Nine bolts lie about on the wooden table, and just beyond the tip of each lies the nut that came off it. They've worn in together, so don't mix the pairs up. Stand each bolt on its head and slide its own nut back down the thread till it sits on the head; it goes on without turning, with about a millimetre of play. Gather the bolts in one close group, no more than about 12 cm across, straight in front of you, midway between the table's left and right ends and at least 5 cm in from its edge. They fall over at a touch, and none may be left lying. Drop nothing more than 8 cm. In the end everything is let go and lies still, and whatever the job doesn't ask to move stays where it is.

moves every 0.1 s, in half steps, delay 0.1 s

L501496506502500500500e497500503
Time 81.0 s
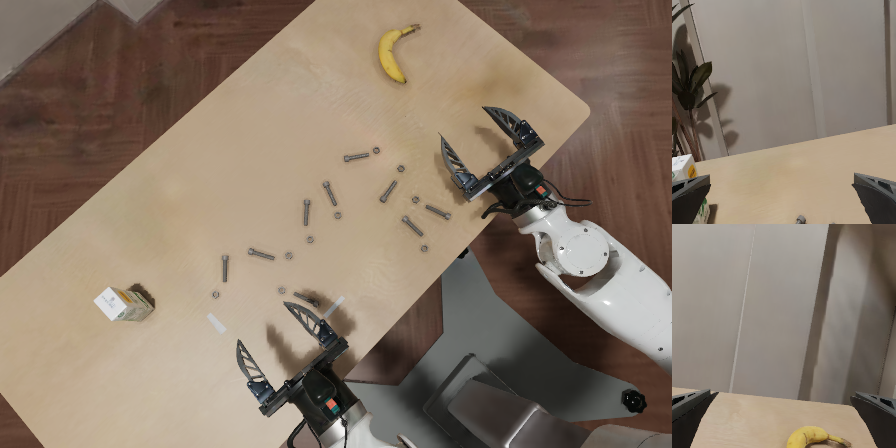C577 R549677333438489578579484560079e644677226 L471675254436511576577515562079e566676147

L508488525507502496500e487504507
L516476552513506493500e473506516
L525466574516510490500e458508524
L535458593519514485500e445508531
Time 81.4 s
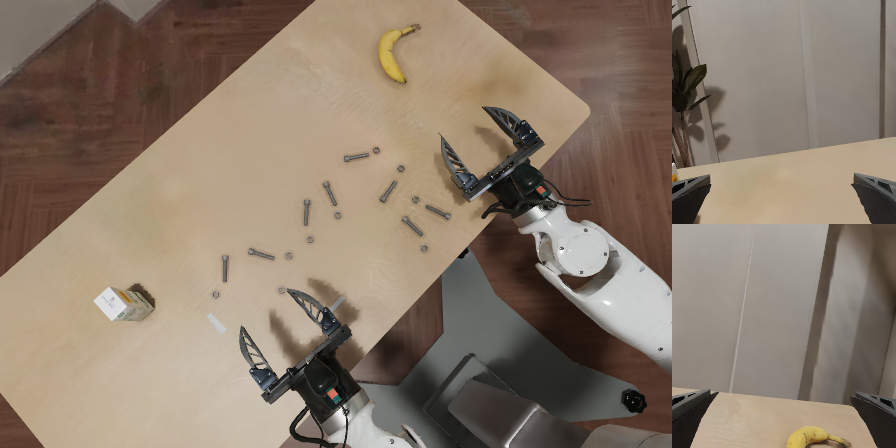C577 R549677333438489578579484560079e644677226 L474671263439507579579506561079e561677150

L547454608521518483500e435506539
L557454616516520482500e424502546
L570462620510522481500e417496549
L580472617504524481500e413488550
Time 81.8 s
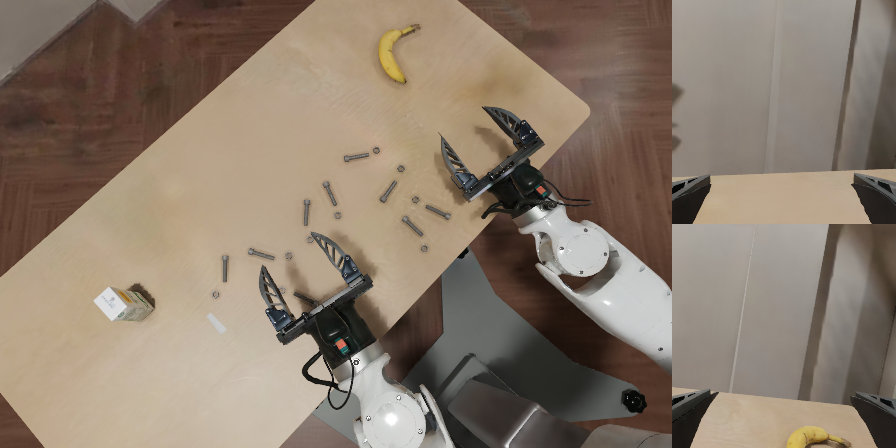C577 R549677333438489578579484560079e644677226 L485663285451505587586487550079e548677158

L584490610498524482500e409480551
L583506596488524484500e409472551
L579526579479522488500e410464549
L567540561474518494500e412456546
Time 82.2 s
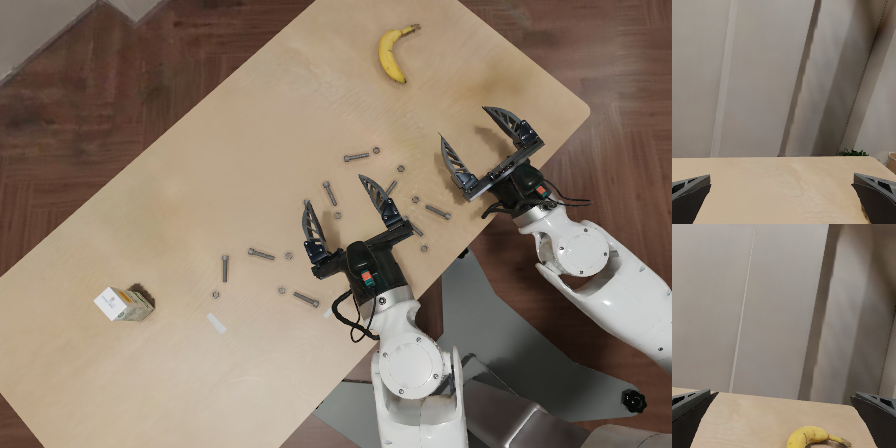C577 R549677333438489578579484560079e644677226 L502664304467518593590477537079e531672168

L550558542467514497500e417450541
L529568520464510502500e424448537
L507568505462506506500e431446532
L489570488462502506500e438446526
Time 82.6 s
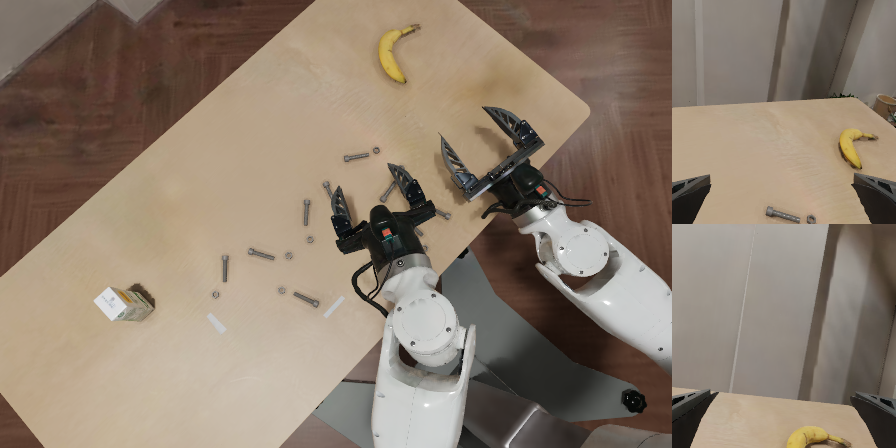C577 R549677333438489578579484560079e644677226 L510676309474538589592482535079e517664175

L475562479465498508500e447448520
L465554473470496511500e456454516
L463542473474496510500e466460512
L468532476479496507500e475470508
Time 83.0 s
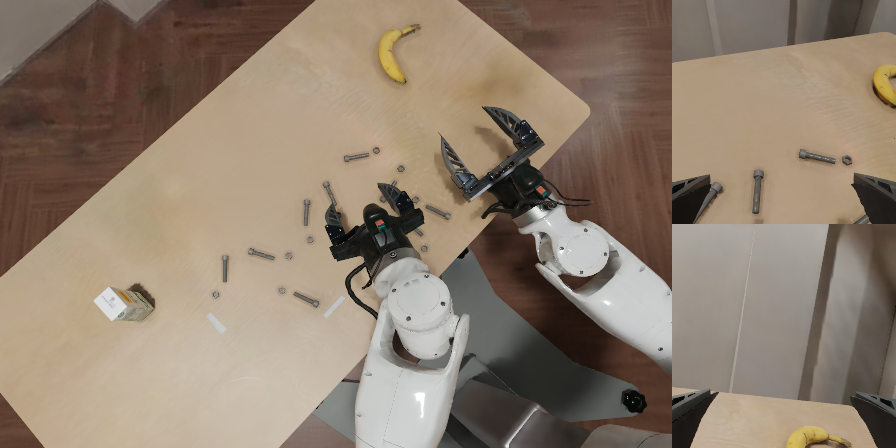C577 R549677333438489578579484560079e644677226 L505690304470558575592497539079e507654179

L479516486489496505500e487482505
L488506494e494492501
L495502497
L496502499
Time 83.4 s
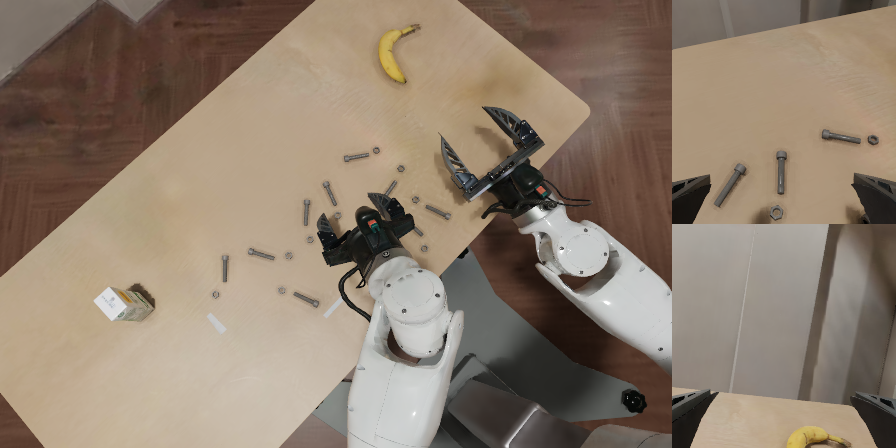C577 R549677333438489578579484560079e644677226 L503692302468561572591500540079e505651180

L498502498
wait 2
L494516508500500500494
L491528514500500500494
L487564523500500500488
L485592532500502500488
